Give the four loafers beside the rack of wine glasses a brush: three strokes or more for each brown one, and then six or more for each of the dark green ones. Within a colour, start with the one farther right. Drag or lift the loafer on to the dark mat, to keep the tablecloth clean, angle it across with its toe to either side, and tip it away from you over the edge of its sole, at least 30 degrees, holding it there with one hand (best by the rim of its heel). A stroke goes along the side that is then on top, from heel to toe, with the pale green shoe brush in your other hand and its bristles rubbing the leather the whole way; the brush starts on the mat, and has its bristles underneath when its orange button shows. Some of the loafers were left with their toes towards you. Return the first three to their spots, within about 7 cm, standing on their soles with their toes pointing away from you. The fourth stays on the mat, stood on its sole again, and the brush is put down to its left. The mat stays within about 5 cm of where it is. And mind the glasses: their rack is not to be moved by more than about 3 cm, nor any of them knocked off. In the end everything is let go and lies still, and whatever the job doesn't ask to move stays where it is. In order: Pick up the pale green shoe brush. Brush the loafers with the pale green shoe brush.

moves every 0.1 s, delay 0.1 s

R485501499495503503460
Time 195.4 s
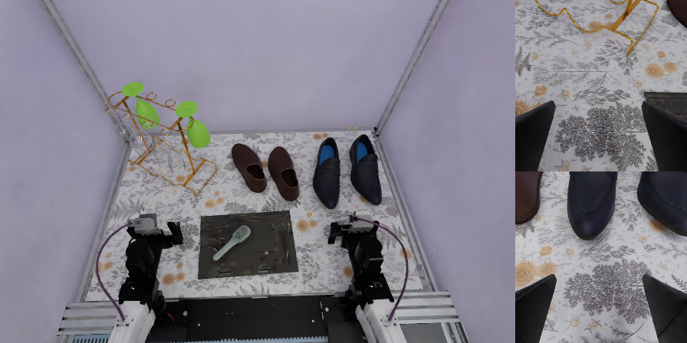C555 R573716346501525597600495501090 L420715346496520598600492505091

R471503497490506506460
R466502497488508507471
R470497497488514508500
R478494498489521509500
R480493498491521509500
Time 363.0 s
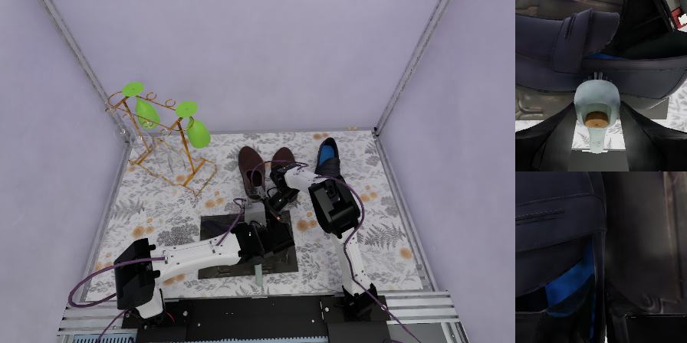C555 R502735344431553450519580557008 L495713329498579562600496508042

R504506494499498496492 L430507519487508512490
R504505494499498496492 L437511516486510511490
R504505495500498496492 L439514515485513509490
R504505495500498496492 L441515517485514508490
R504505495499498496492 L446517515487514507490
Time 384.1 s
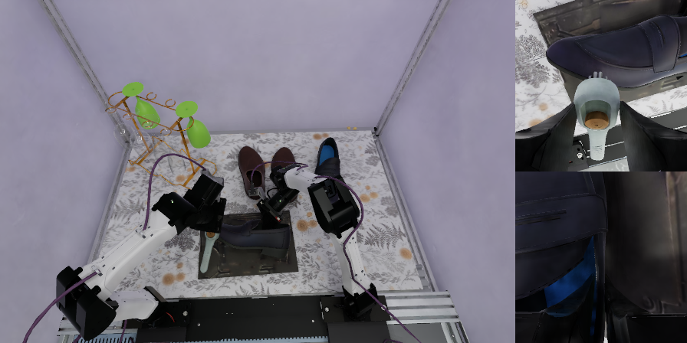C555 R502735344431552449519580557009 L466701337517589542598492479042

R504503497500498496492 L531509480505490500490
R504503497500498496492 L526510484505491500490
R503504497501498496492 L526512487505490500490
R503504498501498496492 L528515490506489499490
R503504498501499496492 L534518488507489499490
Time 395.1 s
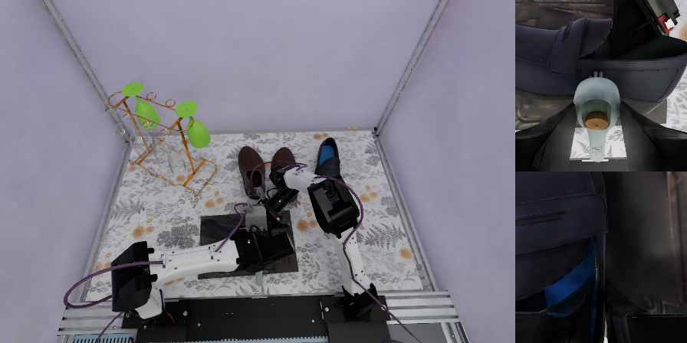C555 R502735343432552449519580557009 L494711331501573568600494505042

R504503498500499497492 L426508520484508514490
R504503498501499497492 L434512514483510513490
R504503498501499497492 L435515515483512512490
R504503498501499497492 L435518516483514511490
R504503498500499497492 L440520514484514510490
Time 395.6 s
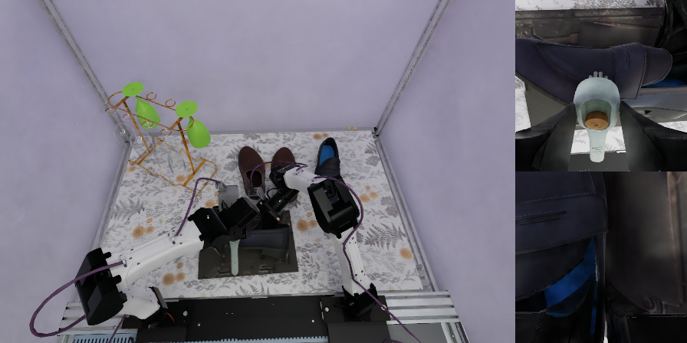C555 R502735343432552449519580557009 L478708338506582557600493501042

R504503498500499497492 L439522515486515510490
R504503498500499497492 L445523514487516508490
R504503498501499497492 L449523513487516506490
R504503498501499497492 L457522507489514507490
R504503498501499497492 L469501493491512507490
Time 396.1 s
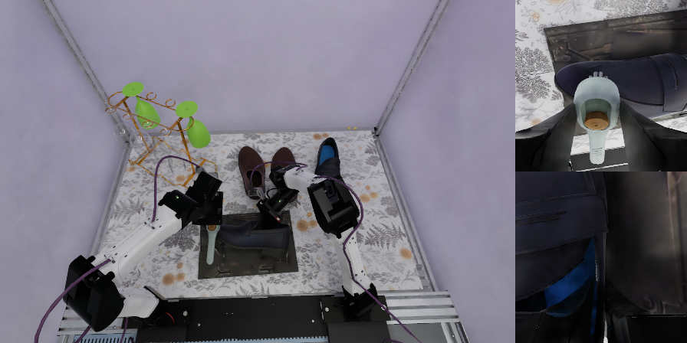C555 R502735343432552449519580557009 L458709348511588545599491493042

R504503498501499497492 L482480480493511506490
R504503498500499497492 L490479478494509504490
R504503498500499497492 L495482484496506501490
R504503498500499497492 L497493487497505500490
R504503498501499497492 L498498489496504500490
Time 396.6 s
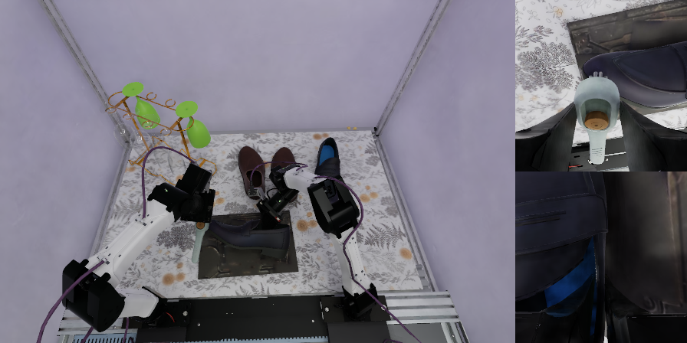C555 R502735343432552449519580557009 L454704345508591541599497487042

R503503499501499497492 L500498492497504499490
R504503499501499497492 L501498494498504498490
R504503498501499497492 L502497495499503498490
R504503498501499497492 L502497497500502498490
R504503498501499497492 L501497498
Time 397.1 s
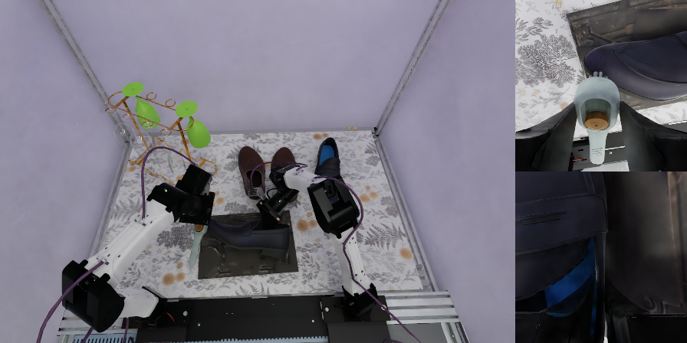C555 R502735343432552449519580557009 L454704343509592538599497484042

R504503498500499497492
R504503498500499497492
R504503498501499497492
R504503498501499497492
R504503499501499497492
R504503498501499497492
R504503498500499497492
R504503498501499497492 L513501493502499499490
R504503498501499497492 L526500485505498497490
R504503498501499497492 L537500478507497496490
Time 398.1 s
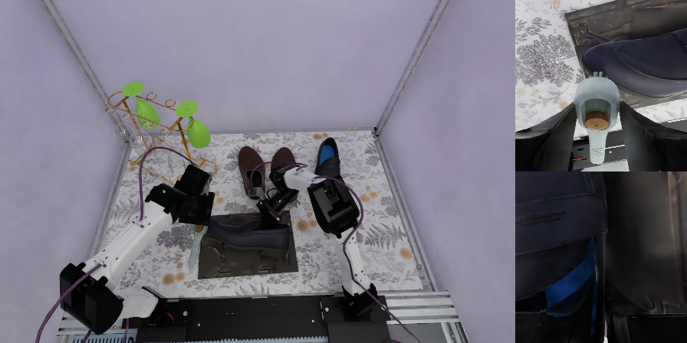C555 R502735343432552449519580557009 L456703342511591539598496483042

R504503498500499497492 L531501482507496497490
R504503498500499497492 L527504485507492497490
R504503498501499497492 L528506488507490498490
R504503499501499497492 L533508484508490498490
R504503499501499497492 L528506487508491498490
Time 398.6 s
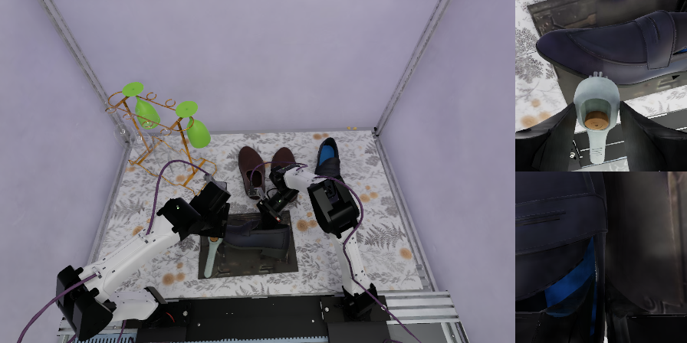C555 R502735343432552449519580557009 L471702332515588545598493480042

R504503498501499497492 L528509490508490497490
R504503498501499497492 L528513491508489498490
R504503498501499497492 L534516489508489498490
R504503498501499497492 L529517491506491499490
R504503498501499497492 L531518496507490499490
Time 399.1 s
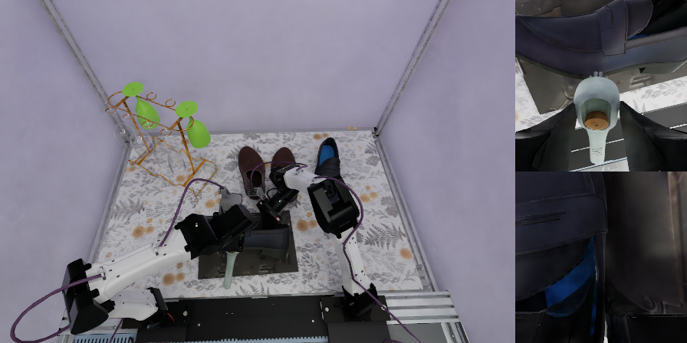C555 R502735343432552449519580557009 L484704324517584551598491482042

R504503498500499497492 L533516499509490497490
R504503498500499497492 L540516499510490497490
R504503498501499497492 L535511499509492496490
R504503499501499497492 L539505505510491495490
R504503499501499497492 L541499509512490494490
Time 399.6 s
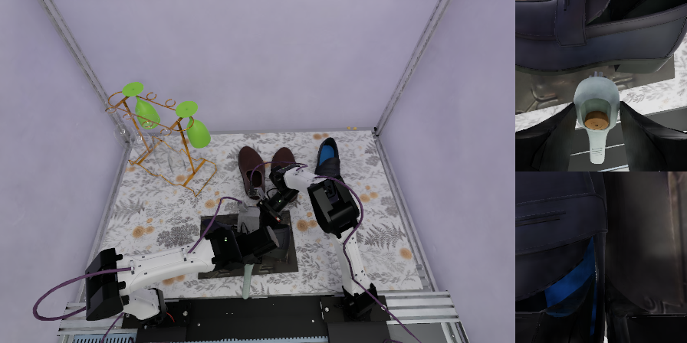C555 R502735343432552449519580557009 L495710320515582555599491486042

R504503498501499497492 L549498511513490493490
R504503498501499497492 L539500509512492495490
R504503498501499497492 L538501507511493495490
R504503498501499497492 L538498508512492495490
R504503498501499497492 L546496509513491494490
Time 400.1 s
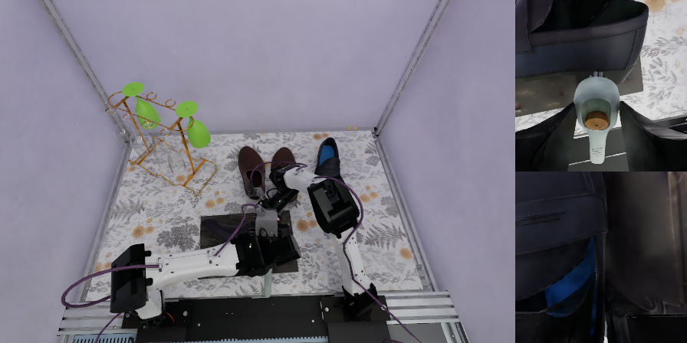C555 R502735343432552449519580557009 L510710322516576563599487491042

R504503498501499497492 L537499508512492496490
R504503498501499497492 L524513514509494498490
R504503498501499497492 L511524524507495499490
R504503498501499497492 L508530531506495499490
R504503498501499497492 L488528528507493506490
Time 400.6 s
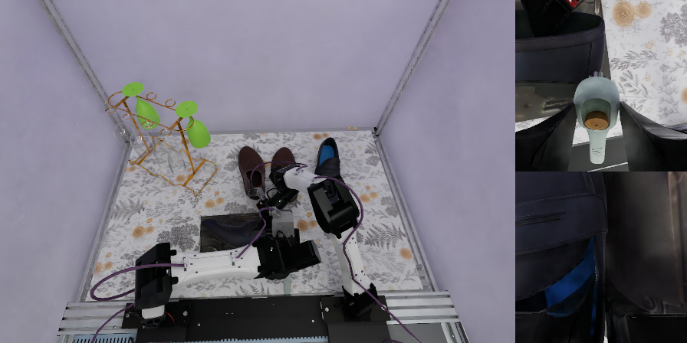C555 R502735343432552449519580557009 L521712325518571568598481494042

R504503498501499497492 L470523519507492513490
R504503498501499497492 L462515510507493515490
R504503498501499497492 L449512507507492519490
R504503498501499497492 L436512507508490523490
R504503498501499497492 L427512507507489526490
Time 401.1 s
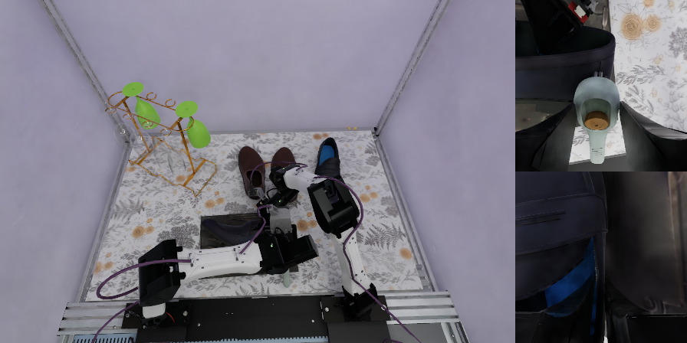C555 R502735343432552449519580557009 L519715328514570570598483497042

R504503498500499497492 L416510510507490528490
R504503498500499497492 L425511510506491527490
R504503498501499497492 L422508512505493526490
R504503499501499497492 L426505514505494523490
R504503499501499497492 L422502518501496520490
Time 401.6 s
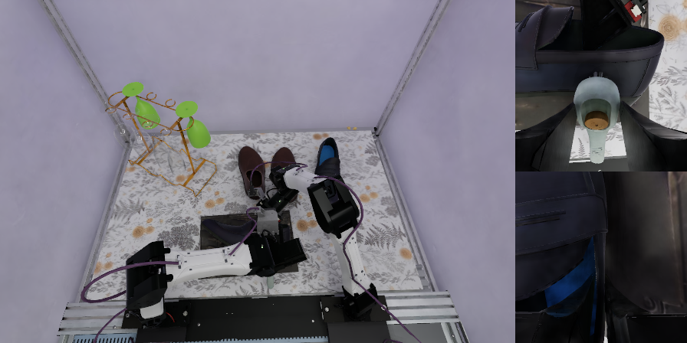C555 R502735343432552449519580557009 L506715327504571570600493502042

R504503498501499497492 L419499522497498518490
R504503498501499497492 L422498524494500517490
R504503498501499497492 L424503525491503516490
R504503498500499497492 L427508524488506516490
R504503498500499497492 L436513519487508514490
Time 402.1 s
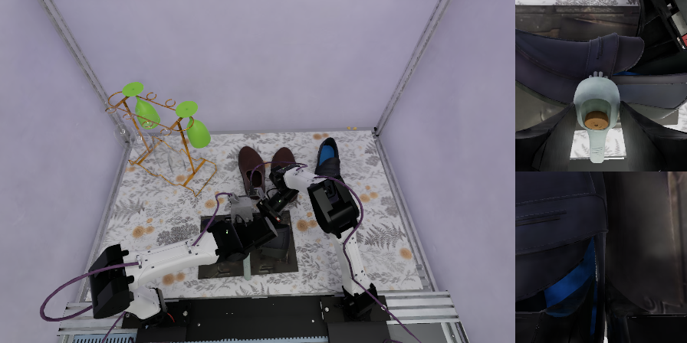C555 R502735343432552449519580557009 L484709334502577564600494503042

R504503498500499497492 L439516518486510512490
R504503499501499497492 L439519519486512512490
R504503499501499497492 L445520517487512511490
R504503499501499497492 L447521517488513509490
R504503499501499497492 L451522516489514508490
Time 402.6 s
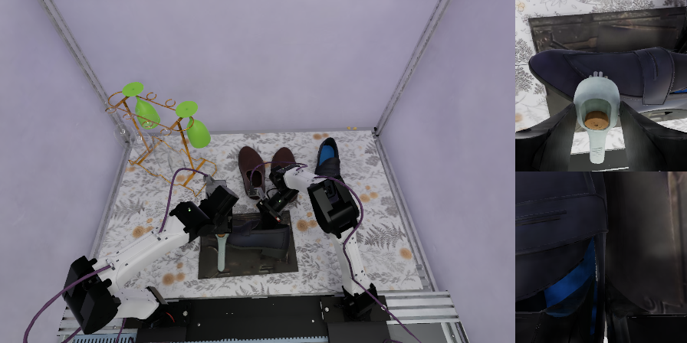C555 R502735343432552449519580557009 L467708342510586551600492495042

R504503499501499497492 L452522516490514506490
R504503499501499497492 L462521512493512507490
R504503499501499497492 L475499499495510507490
R504503499501499497492 L486478487496508507490
R504503499501499497492 L492478486496506505490
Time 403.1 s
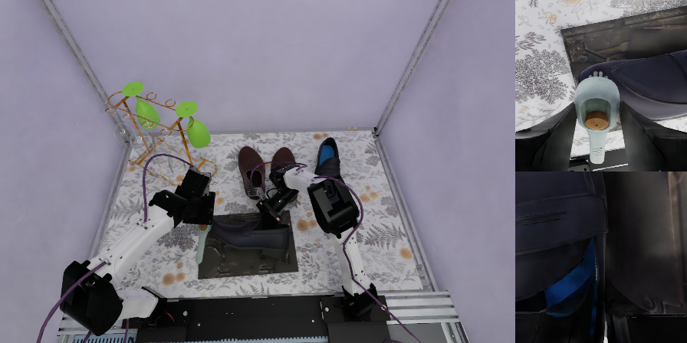C555 R502735343432552449519580557009 L454709346511590543599494487042

R504503499501499497492 L496481491498503502490
R504503499501499497492 L497495492498502502490
R504503499501499497492 L497503492497502502490
R504503499501499497492 L499503495
R504503499501499497492 L500502497
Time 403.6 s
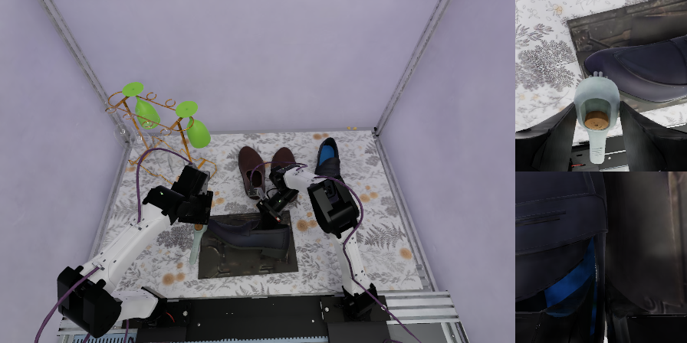C555 R502735343432552449519580557009 L453703344511590542599495484042

R504503499501499497492 L500502498
R504503498501499497492
R504503499501499497492
R504503498500499497492
R504503498500499497492
R504503499501499497492
R504503499501499497492
R503493498506499495492 L487498494500498498490
R503482496512500493492 L474494488500497496490
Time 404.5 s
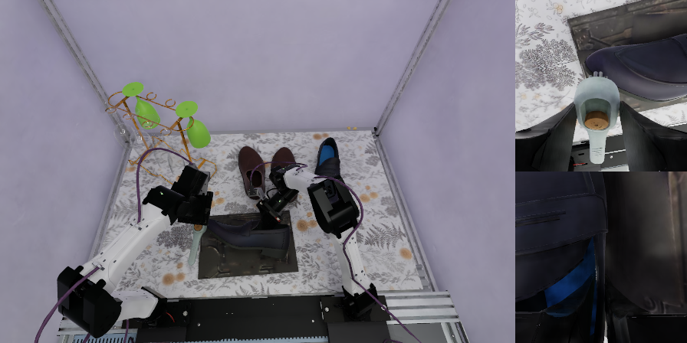C555 R502735343432552449519580557009 L453704344511590542599496483042

R504474495516500491492 L464491484500496494490
R506466496519503490492 L459494482500496493490
R509460499517508490492 L460503480499497493490
R511456502514513493492 L463511478497499493490
R511452504512516494492 L464515478496500493490
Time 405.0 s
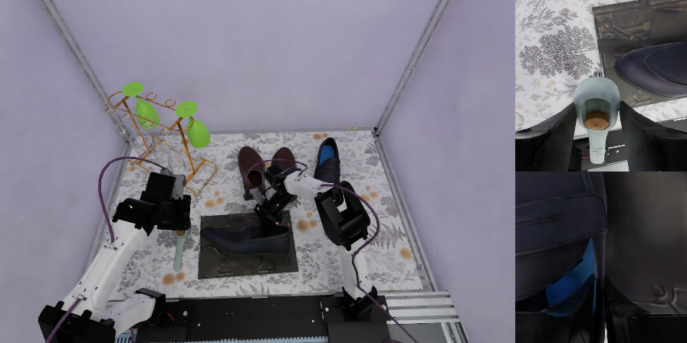C555 R504732341442572462525560576009 L437702337514588545599488493042

R505446504512517497492 L466514480497501492490
R499442502511517501492 L468514481498502492490
R492446500507514506492 L481510486499503493490
R489441498509515508493 L495506491499505495490
R489441497511516508493 L505503496499507496490
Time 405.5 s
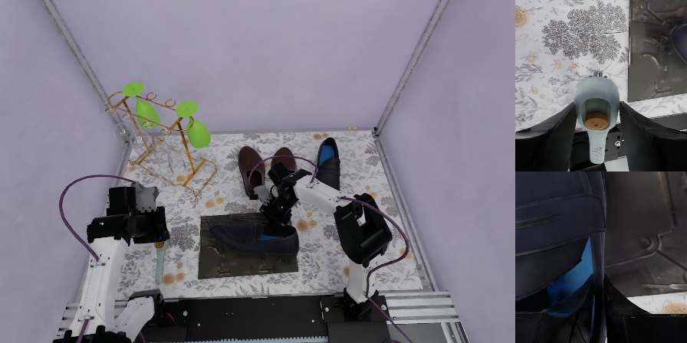C555 R511727342451585481540541582008 L423705331516588545598482499042

R489444496510514508493 L507502498499505497490
R487442496512514509493 L506503499499503497490
R486446498513515509493 L505503499498502498490
R487451497512515508493 L504503499
R487453497513515508493 L502502500
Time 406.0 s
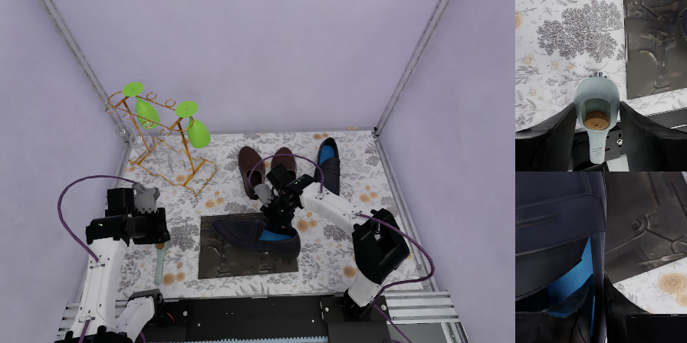C555 R513719341459591500550523584008 L425705330520587545598480495042

R486454499513515508493 L501502500
R487456500514515508493
R486458501511513511493
R486459501514514510493
R486459501516516508493
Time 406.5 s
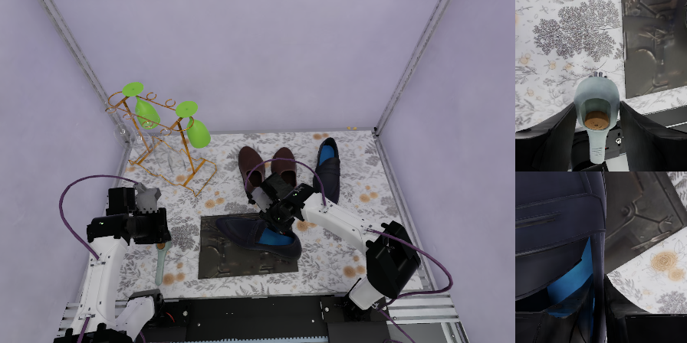C555 R514716339469594516557505582008 L425706330521588543598479494042

R484461501515514510493
R483462503511512513493
R485465505507511516493
R485466507505510517493
R483466505504508518493
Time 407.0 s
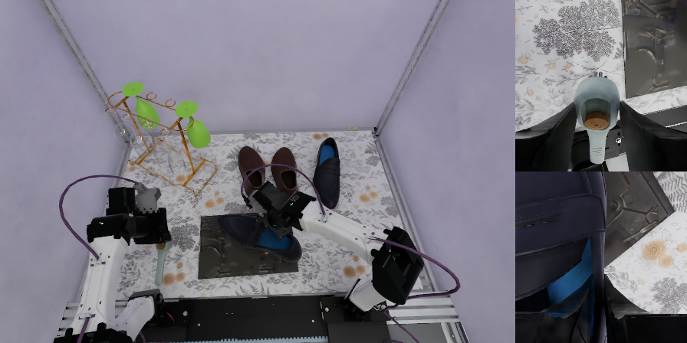C555 R515714338479593529562490578008 L425706330521588543598479494042

R482467503504507519493
R482468503503505519493
R484472504503504516493
R487480503502503512493
R490489503500502507493
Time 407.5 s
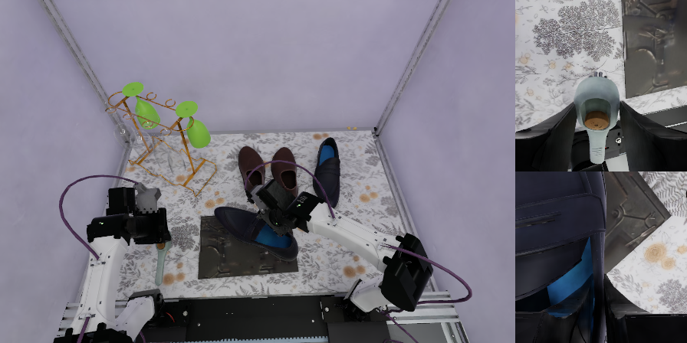C555 R511707338468589533566496575008 L425706330521588543598479494042

R495496503500501503493
R498498503
R500500503
R500501502
hold
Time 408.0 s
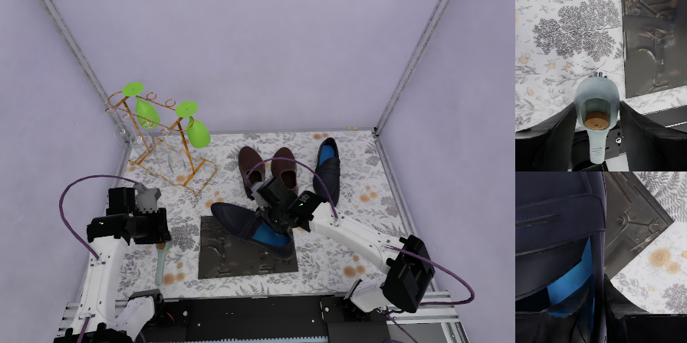C555 R510705339466588533568499574008 L425706330521588543598479494042

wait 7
R515501503500503500493
R530500504500507500493
R544499505500511500493
R540499500500509500493
R541497497500509500493
R542499496499508500493
R550503496497510499493
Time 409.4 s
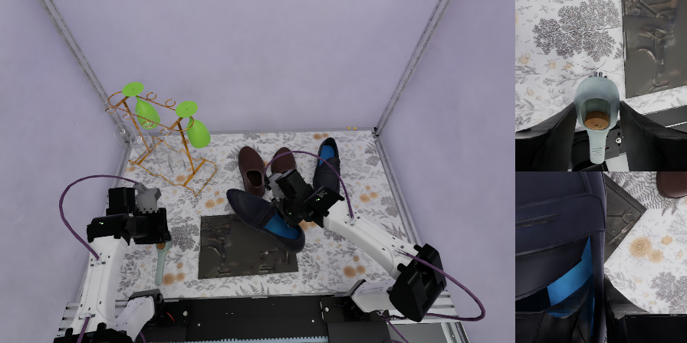C555 R521703344468586540577499564008 L425706330521588543598479494042

R543505494496508498493
R542504494496508498493
R540505493496507499493
R545505494495508500493
R539505492495507500493
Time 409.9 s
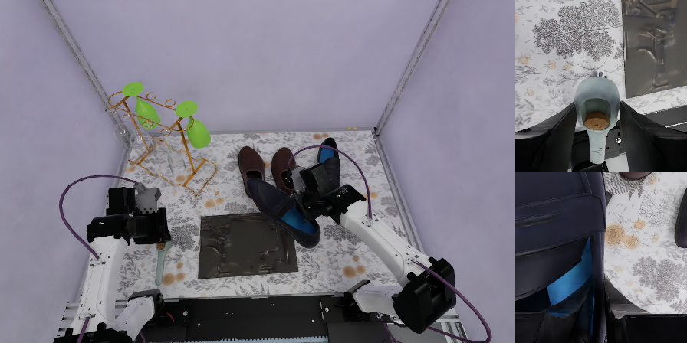C555 R539702349475586545586499551008 L425706330521588543598479494042

R538505494496507500493
R536505495495506500493
R539505497495507501493
R533505495495506501493
R531504498496506501493
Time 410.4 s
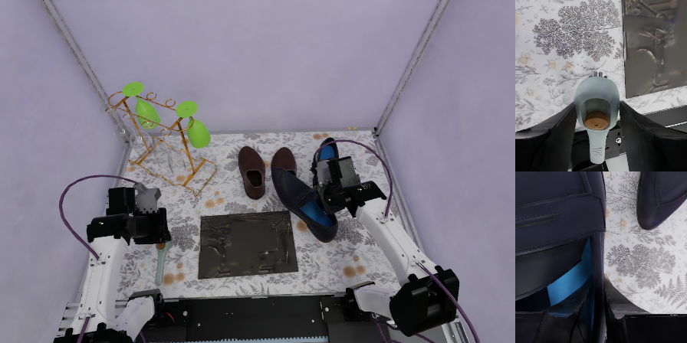C555 R556701354483586548593498537008 L425706330521588543598479494042

R530502501496505502493
R533501505496507503493
R528501504496506503493
R527501507497506502493
R525502508497505503493
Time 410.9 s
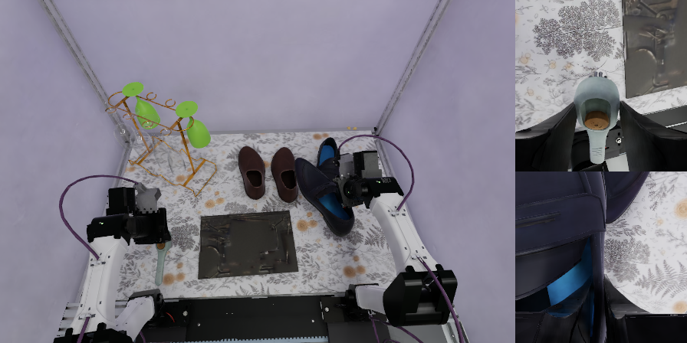C555 R570700359489586550597498524008 L425706330521588543598479494042

R529501513497506504493
R524501510497505504493
R524501511497506503493
R523500513498506503493
R527499517498507504493
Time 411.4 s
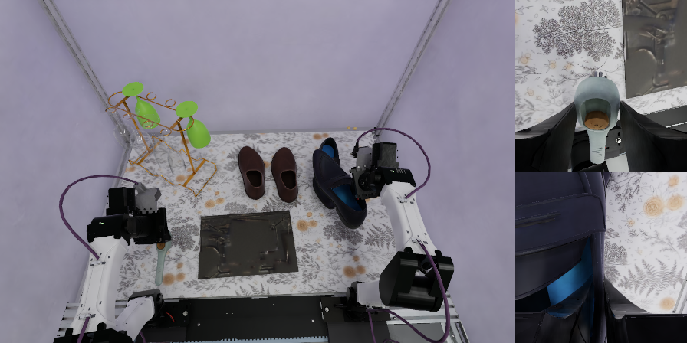C555 R582700366494586551599499514008 L425706330521588543598479494042

R522500513498506504493
R524501513498507503493
R522501515498507503493
R526499520498508503493
R520500515498507503493
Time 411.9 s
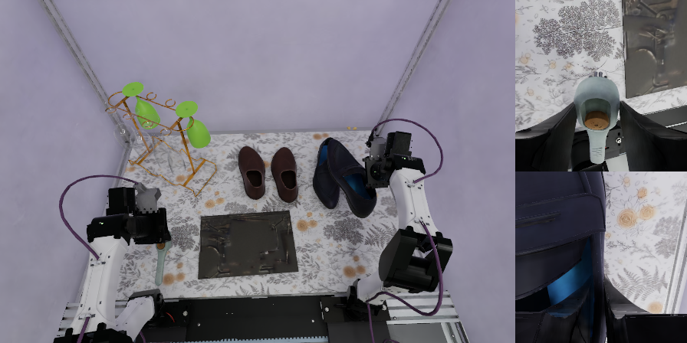C555 R594699376499585552600499503008 L425706330521588543598479494042

R523505513497508504493
R523510513497509504493
R528512519497511504493
R519512513497509504493
R517519511498509503493
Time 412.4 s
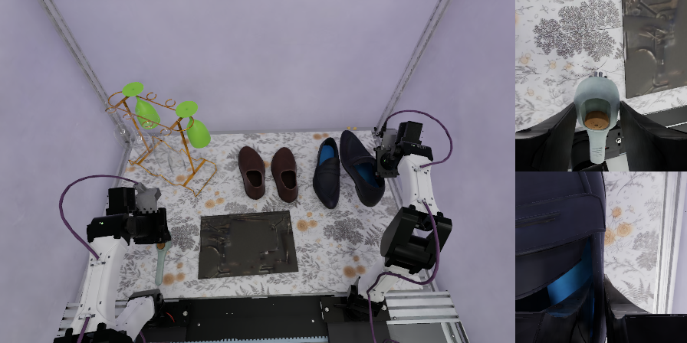C555 R605701385504586551600500493008 L425706330521588543598479494042

R515525511499508503493
R517529515500509503493
R514527514500508502493
R513525512500507502493
R511518510501507501493
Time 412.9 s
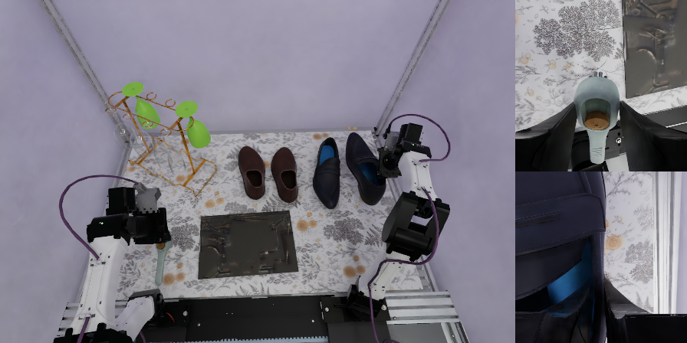C555 R611711389506587548599500486008 L425706330521588543598479494042

R509515510502506502493
R508515508501506502493
R507514506501505502493
R506511504501505502493
R505508504501504502493
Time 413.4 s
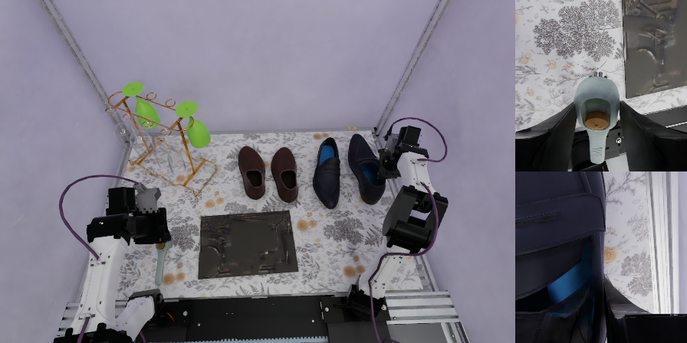C555 R614717393508587549599501483008 L425706330521588543598479494042

R504508504501504502493
R503509503500504502493
R503509503500504502493
R503505502500504501493
R502502501501503501493
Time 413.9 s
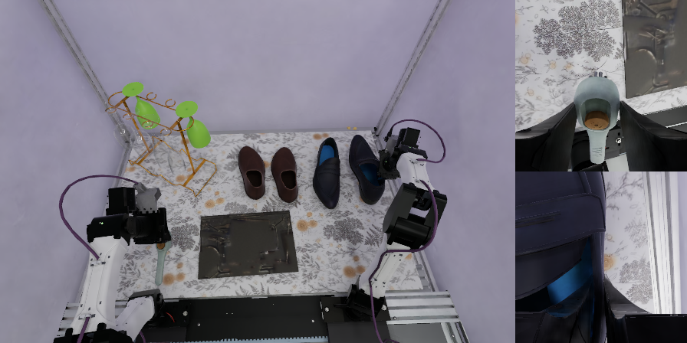C555 R615721394509587548598501481008 L425706330521588543598479494042

R501499501501503501493
R500498500501503502493
R500498499501503502493
R500499499500503502493
hold
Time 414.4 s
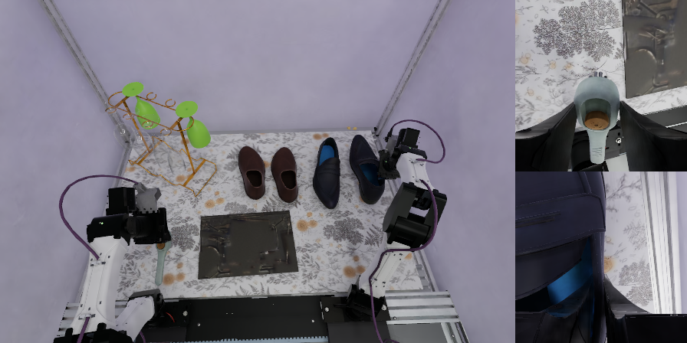C555 R616721394509587549598501480008 L425706330521588543598479494042

hold
hold
R498500499
R498500498
R499501498
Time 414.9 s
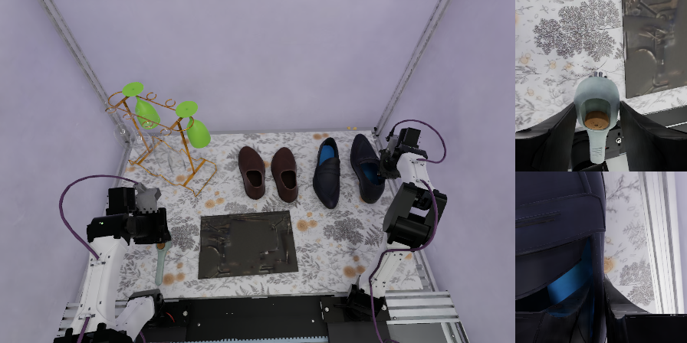C555 R616720395510587549598502478008 L425706330521588543598479494042

R499501498
R498501498
R500516499498499502493
R502531499496500503493
R503535499496500504493
R502535500497500503493
R500527500
R498516502501498501528
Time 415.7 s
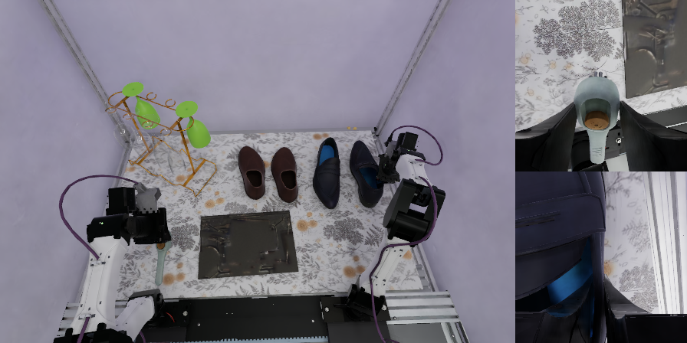C555 R618729394508589544597503476008 L425706330521588543598479494042

R497511502502498501528
R496510500501498501525
R495512493497499502500
R495514490495499502500
R495514490495499502500
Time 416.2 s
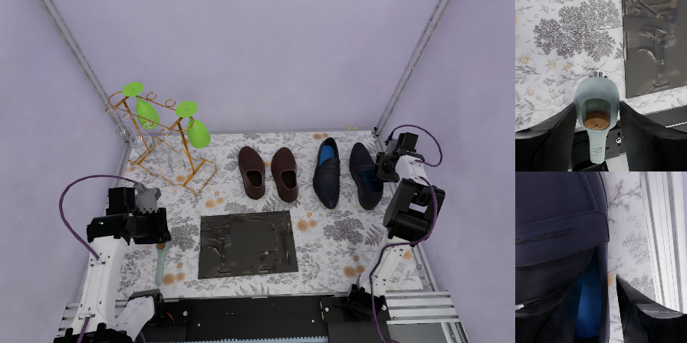C555 R618728397508587549597504477035 L425706330521588543598479494042

R495514490495499502500
R494495486495499502500
R493475482496499501500
R493451478496500501500
R494426477
R497430484
